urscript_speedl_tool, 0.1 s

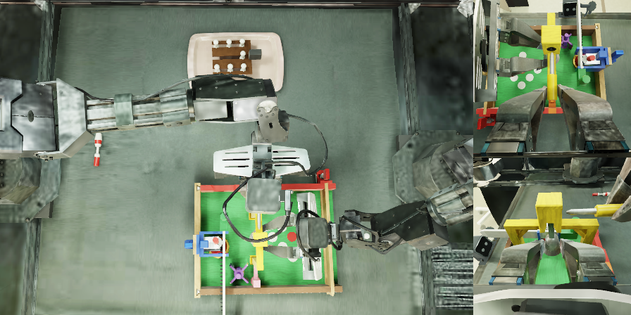R 59 734 -17, -91 41 -6, -5 3 100, 21. L 51 679 52, 1 82 -58, -100 0 -1, 11. Camera 858, 2 98 18, 100 -2 0

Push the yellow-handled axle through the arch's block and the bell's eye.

speedl(in_tool([0.000, 0.000, 0.000, 0.00, 0.00, 0.00]), a=5) # right
rq_move(255) # right
speedl(in_tool([0.000, -0.003, 0.000, 0.00, 0.00, 0.00]), a=5) # left
rq_move(255) # left
